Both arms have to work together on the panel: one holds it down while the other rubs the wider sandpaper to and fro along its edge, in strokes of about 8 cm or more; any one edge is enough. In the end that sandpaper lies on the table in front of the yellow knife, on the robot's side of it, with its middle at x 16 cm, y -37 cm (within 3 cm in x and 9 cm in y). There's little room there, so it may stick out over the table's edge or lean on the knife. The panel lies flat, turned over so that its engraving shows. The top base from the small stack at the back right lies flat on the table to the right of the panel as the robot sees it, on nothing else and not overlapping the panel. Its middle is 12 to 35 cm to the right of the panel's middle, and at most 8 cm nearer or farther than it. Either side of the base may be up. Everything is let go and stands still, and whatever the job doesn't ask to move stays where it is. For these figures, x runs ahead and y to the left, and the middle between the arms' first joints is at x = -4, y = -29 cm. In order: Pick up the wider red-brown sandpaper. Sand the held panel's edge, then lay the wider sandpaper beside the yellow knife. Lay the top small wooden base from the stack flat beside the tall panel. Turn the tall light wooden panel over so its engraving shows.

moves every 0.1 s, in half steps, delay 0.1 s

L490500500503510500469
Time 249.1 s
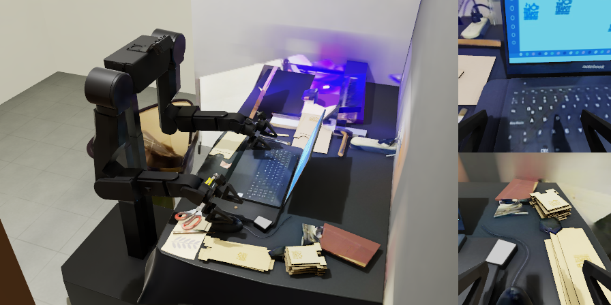C534 R504734512588536468466499406099e387733543 L543738624587539470466502406099e433732675

L482500499507518502469
L464500505512536503483
L442502499515552506500
L434504509522558506500
L434498505521562504500
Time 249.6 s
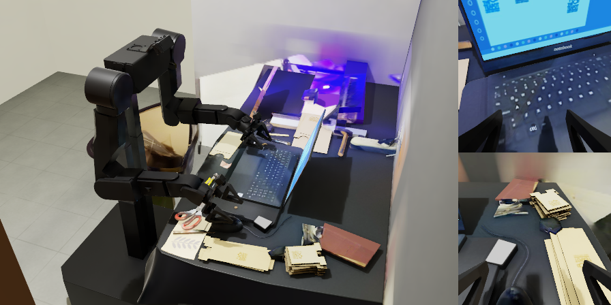C534 R504734512588536468466499406099e387733543 L534739622572545447438507422067e436727689

L433498500522562503500
L433504500521562504500
L432506499519562506500
L438512501522560506500
L446518501521560504500
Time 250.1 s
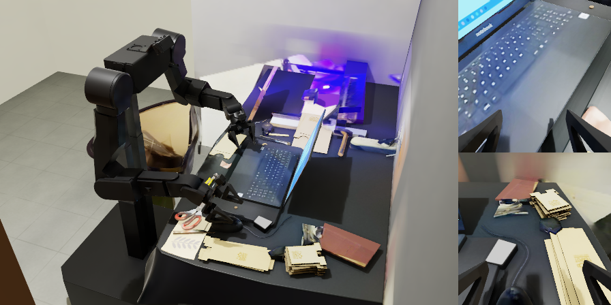C534 R504734512588536468466499406099e387733543 L513741621528560425404512473067e447712711

L448528501521560504500
L448538504520558507500
L452536499518554507500
L473528500515538504500
L486520501511524502500
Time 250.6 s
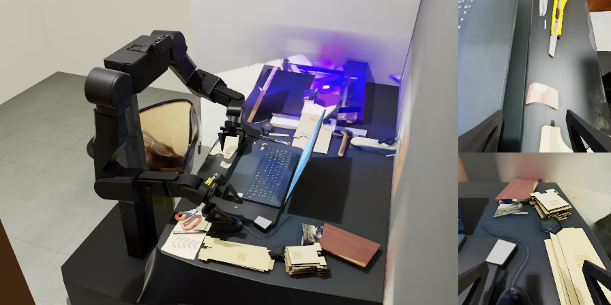C534 R504734512588536468466499406099e387733543 L496748620484572432405506529067e464704714

L501512504507510500500
L508508504
L511504504
L510504503
L510502503
L510502503
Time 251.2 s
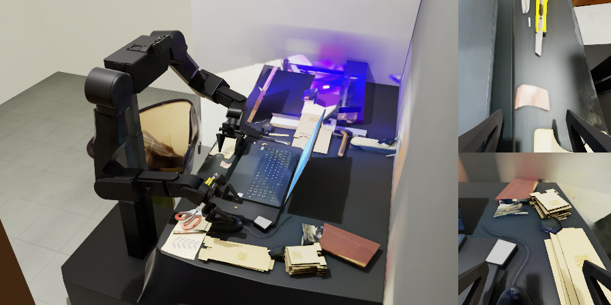C534 R504734512588536468466499406099e387733543 L494750620478573436407504537067e468703712

L508502501
L507502502
L504500502
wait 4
L493504498
L485506494501500504500
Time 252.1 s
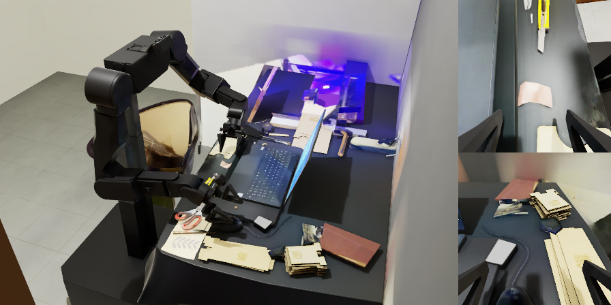C534 R504734512588536468466499406099e387733543 L495750620479574436407505537067e468703712

L466514488502500509500
L448516481501500514500
L447518479501500514500
L442522476501502514500
L453522477498502511500
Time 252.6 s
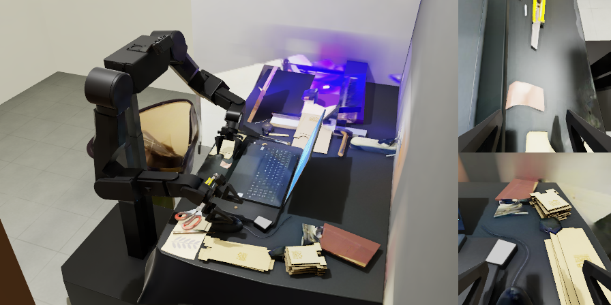C534 R504734512588536468466499406099e387733543 L491754620477577440406499535067e468704712

L470524483495502506500
L481528494
L483530500499498506500
L485524504
L480526507
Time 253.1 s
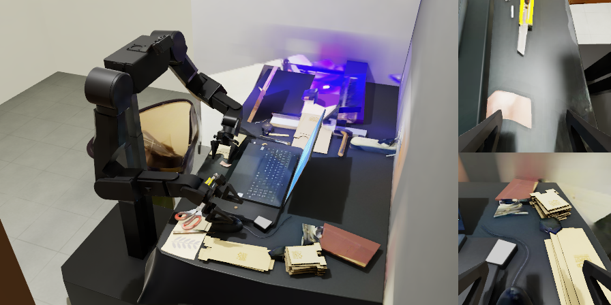C534 R504734512588536468466499406099e387733543 L487758618474574439407497537067e466707710

L477524510502498506500
L471524512504498505500
L464524515504498505500
L456524518506500505500
L447524519506502508500
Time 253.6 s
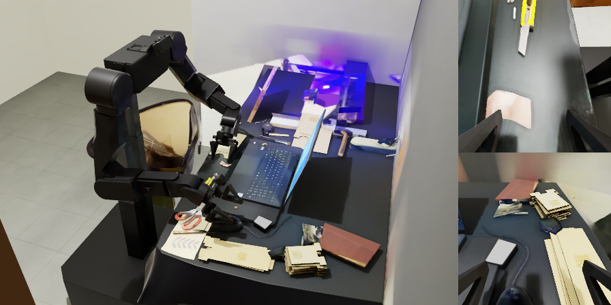C534 R504734512588536468466499406099e387733543 L486758618476573436406499534068e463707711

L442524519506504508500
L444520519506504508500
L450516520506502508500
L461502514505502506500
L469486506505502506500
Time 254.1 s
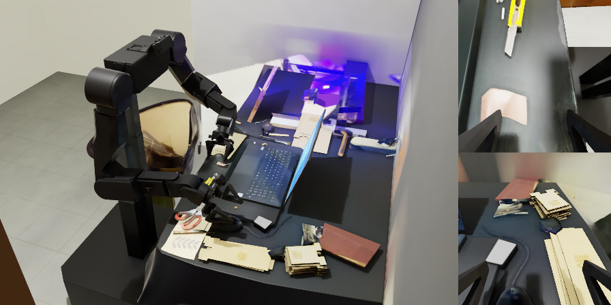C534 R504734512588536468466499406099e387733543 L482758619476574437406499534069e460707713

L490476497500502503500
L509466488495504496500
L527468490493502490500
L542470489491502484500
L535482494493502488500
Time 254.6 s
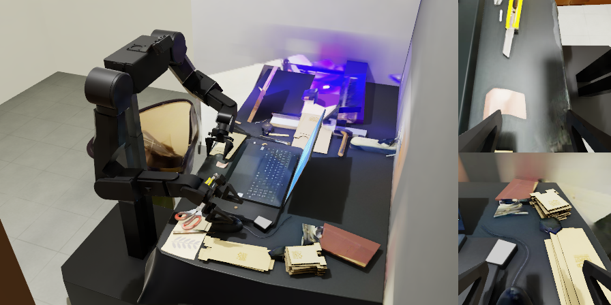C534 R504734512588536468466499406099e387733543 L482755620476575438406499535069e461705714

L526486495494500492500
L515494496
L506496498
L503496498
L502498496
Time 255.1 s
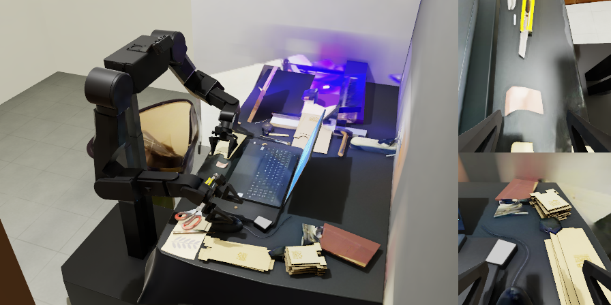C534 R504734512588536468466499406099e387733543 L486753619479574436407504536069e462705713

L503498498
L503498498
L500498497
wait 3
L481502484500498500500
L460504470500494500500
L466506461497492502500
